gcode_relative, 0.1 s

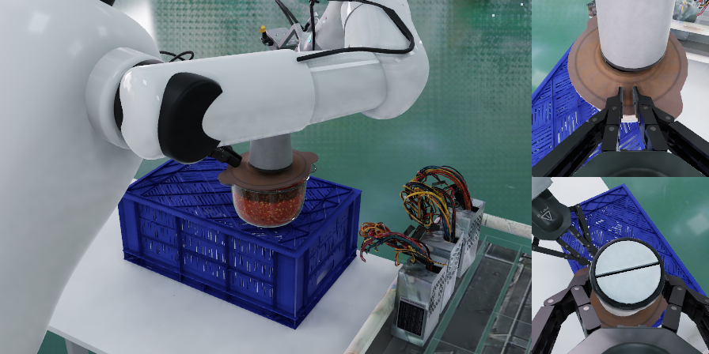R 530 95 436, 23 64 -73, 94 -35 -1, 75. L 493 159 324, 42 -71 -56, -87 -50 -1, 12. Camera -416 -697 978, 67 56 -49, 65 -76 0

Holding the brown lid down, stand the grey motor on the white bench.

T1 G91 G1 X8.1 Y-17.0 Z3.9 A-0.1 B-0.1 C-2.8 S58.2
T2 G91 G1 X0.5 Y-0.1 Z1.6 A0.0 B0.0 C0.0 S12.3
